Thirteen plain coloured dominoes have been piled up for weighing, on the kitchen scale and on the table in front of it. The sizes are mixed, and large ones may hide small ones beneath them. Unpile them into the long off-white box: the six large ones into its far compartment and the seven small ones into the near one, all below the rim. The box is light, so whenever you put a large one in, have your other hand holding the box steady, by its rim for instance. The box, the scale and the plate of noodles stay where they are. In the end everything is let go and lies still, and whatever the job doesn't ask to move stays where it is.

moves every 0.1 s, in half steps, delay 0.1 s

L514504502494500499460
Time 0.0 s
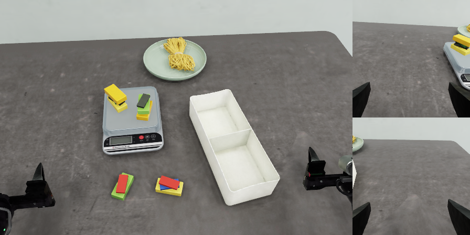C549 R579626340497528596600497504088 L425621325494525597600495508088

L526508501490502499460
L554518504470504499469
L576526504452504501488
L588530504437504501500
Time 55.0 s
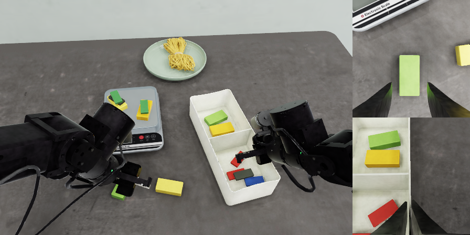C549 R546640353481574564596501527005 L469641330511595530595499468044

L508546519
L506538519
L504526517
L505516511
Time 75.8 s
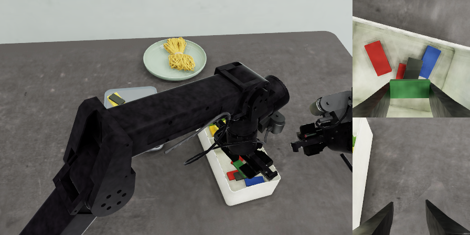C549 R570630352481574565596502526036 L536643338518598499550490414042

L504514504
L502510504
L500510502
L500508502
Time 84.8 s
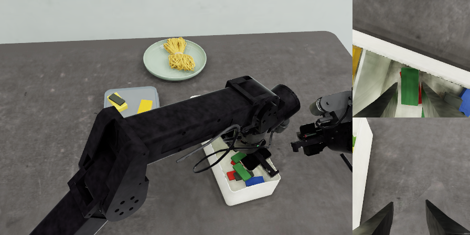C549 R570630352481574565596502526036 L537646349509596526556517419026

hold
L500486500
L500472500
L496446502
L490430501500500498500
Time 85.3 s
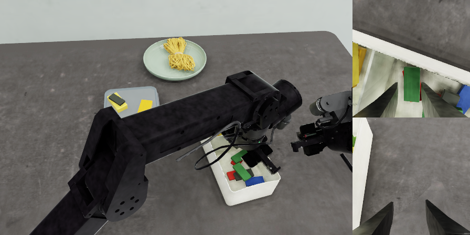C549 R570630352481574565596502526036 L538640350510596527556517419026

L465436508498498500500
L446446518496496500500
L416464537496494496500
L394480547495492493500
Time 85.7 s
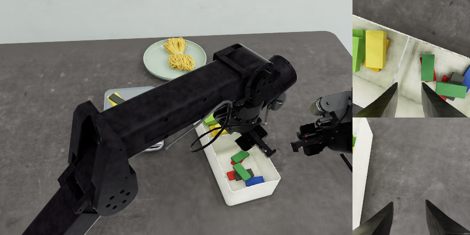C549 R570630352481574565596502526036 L527631353509596525559515421026

L387486556497490488500
L387488558500488486500
L389488556500488486500
L391488557498490484500
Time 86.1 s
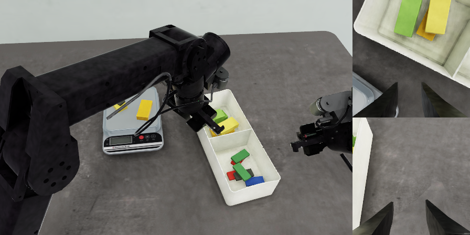C549 R570630352481574565596502526036 L503630364511596524568510427026

L389488556498490484500
L387488556500490484500
L390488552500490486500
L392488551501492488500
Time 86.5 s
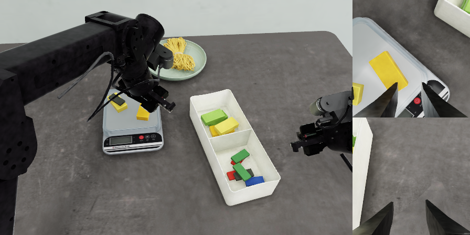C549 R570630352481574565596502526036 L478629376516596523576503435026

L409488542501496490500
L425488538501498490500
L455492523501502492500
L475500509498504496500
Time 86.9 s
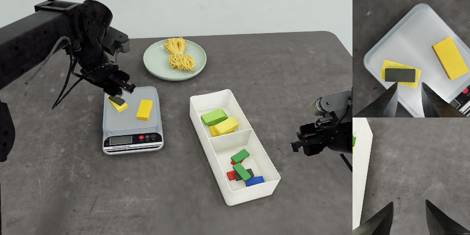C549 R570630352481574565596502526036 L460628384519595525580500439026

L494498503
L506496499
L508498497
L508498497
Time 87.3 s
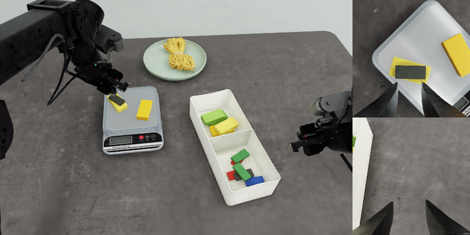C549 R570630352481574565596502526036 L460628384519595525579500438026

L508498499
L506498499
L504498498
L504498498
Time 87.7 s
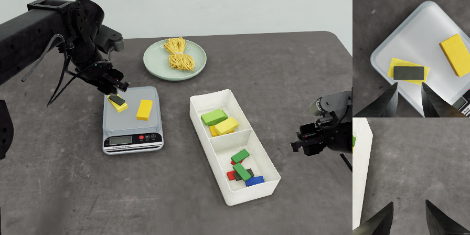C549 R570630352481574565596502526036 L460628384521595524578499438026

hold
hold
hold
hold
L500514504491500505533
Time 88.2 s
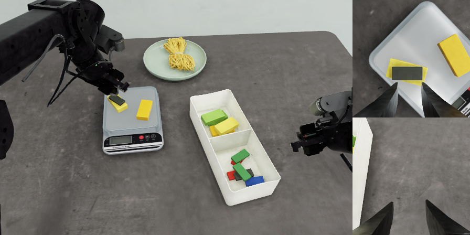C549 R570630352481574565596502526036 L461628384521595524578499437026

L501530510485500512533
L501546508485500512519
L500550502489500509500
L502532504
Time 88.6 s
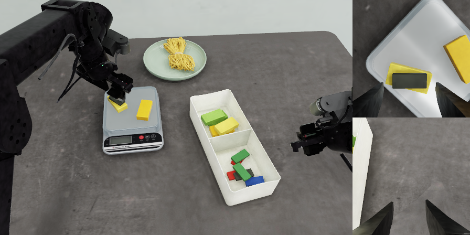C549 R570630352481574565596502526036 L462634386516597516577497437058

L499518508
L499508506
L498504504
L498502504
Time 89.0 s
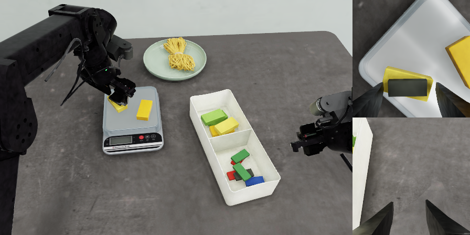C549 R570630352481574565596502526036 L462636386516597516577497437059

L496502504
L496504502
L496504500
L498504502
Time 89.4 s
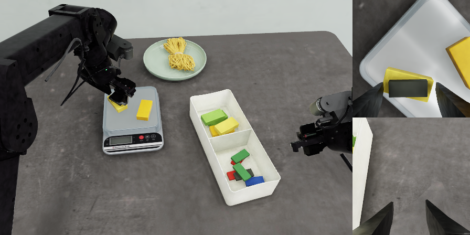C549 R570630352481574565596502526036 L462636386516598516577498437059

hold
hold
hold
hold
L500498500500500500460
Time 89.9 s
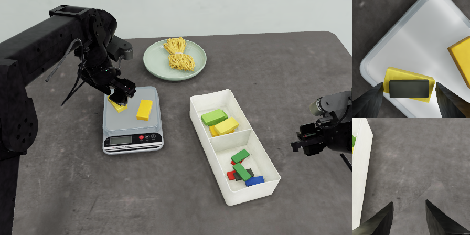C549 R570630352481574565596502526036 L462637387515598516578498437059

L500500500500500500460
L500500500500500500460
L500500500500500500460
L500500498500500500460
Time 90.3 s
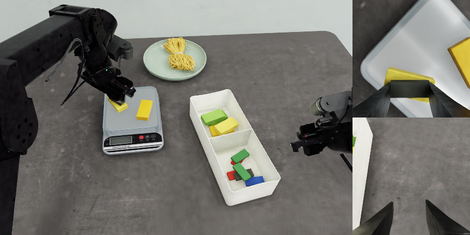C549 R570630352481574565596502526036 L462636387515597516578498437042

L500500498500500500460
L500484498
L502468498
L519460488
L537464474498504500490
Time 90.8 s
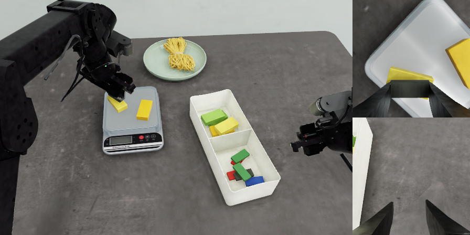C549 R570630352481574565596502526036 L462632387515597517578499438042

L572476451498508500490
L601484437500512500490
L620492431502516500490
L622494429502516500490
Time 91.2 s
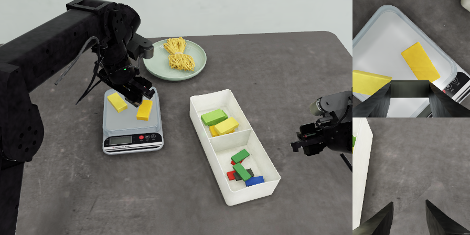C549 R570630352481574565596502526036 L480630375516598514572498431042

L622492429502518498490
L622492429502518498490
L622494429502518500490
L620496431502518500490
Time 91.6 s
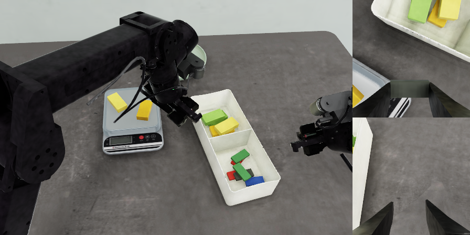C549 R570630352481574565596502526036 L506628361519597513562499421042

L619502426498516502490
L619502424498516502490
L604514435498512502490
L586526447500508502490
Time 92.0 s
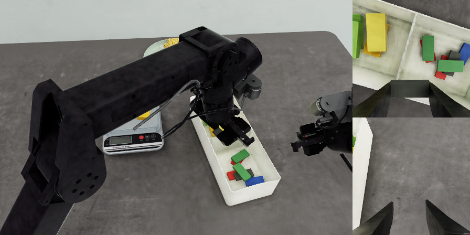C549 R570630352481574565596502526036 L528629349521597511553499415042

L557552472
L537568494
L521562508
L513548509
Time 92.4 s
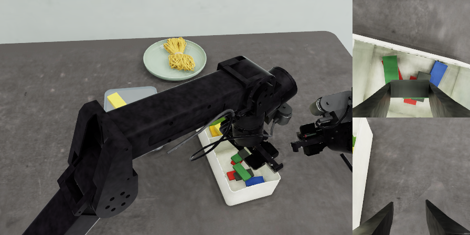C549 R570630352481574565596502526036 L539641343519598510550499414042

L509526509
L505516507
L502508504
L500504504
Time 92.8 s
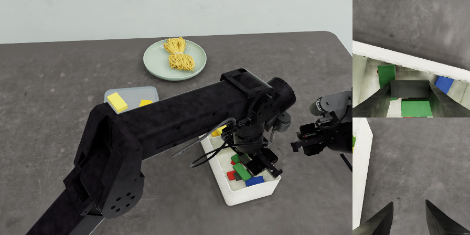C549 R570630352481574565596502526036 L540645344520597510550499414042

L500502504
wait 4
L500500502500502500514
L500500500500502500509
L500500498500502500506
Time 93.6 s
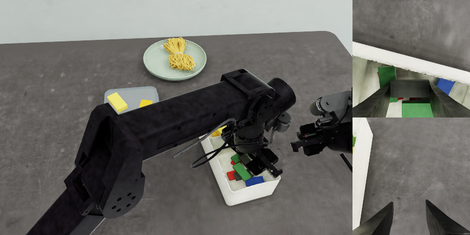C549 R570630352481574565596502526036 L541645344520597511550499414050

hold
hold
hold
L496484498
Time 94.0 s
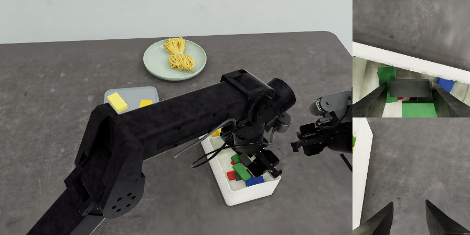C549 R570630352481574565596502526036 L540645344520597510550499413050

L492468495
L480444498
L472428501500498500500
L444442520500486500500
